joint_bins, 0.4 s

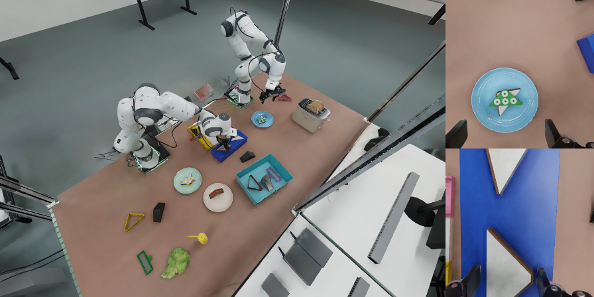R joints 33 23 22 -122 -14 143 -26, 332 -54 79, -1 0 -100, 100 1 -1, 64. L joints 8 -35 -26 -150 -16 117 19, 343 399 271, 0 0 -100, -42 -91 0, 84. Camera 871 -572 1204, -40 38 -83, 68 73 0

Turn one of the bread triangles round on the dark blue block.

128 128 128 128 128 128 128 194 128 128 128 128 128 128 128 255
